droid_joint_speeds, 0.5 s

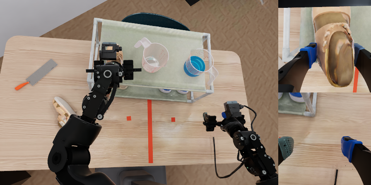R joints -12 53 -7 106 48 -16 -36, 269 -236 143, 55 2 -84, 3 -100 0, 77. L joints -55 -37 41 80 -57 26 71, 413 172 246, 47 -8 -88, 2 -99 10, 50. Camera 155 199 864, 27 -17 -95, -2 -99 17

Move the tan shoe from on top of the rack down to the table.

[0.00, 0.00, 0.00, 0.00, 0.00, 0.00, 0.00, 0.19, 0.00, 0.00, 0.00, 0.01, 0.00, 0.01, 0.01, 0.93]
